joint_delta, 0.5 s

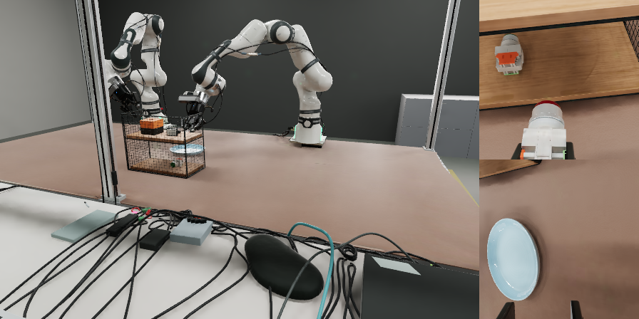R joints -3 -14 10 -156 64 130 -38, 379 -337 200, 2 65 -76, -2 -76 -65, 45. L joints -42 29 -16 -113 81 141 -114, 445 7 122, 66 -5 -75, -12 -99 -3, 31. Camera 1808 819 468, -89 -35 -29, -36 93 0

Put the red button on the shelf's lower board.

R500500500500500500500499 L423714591763586439411469
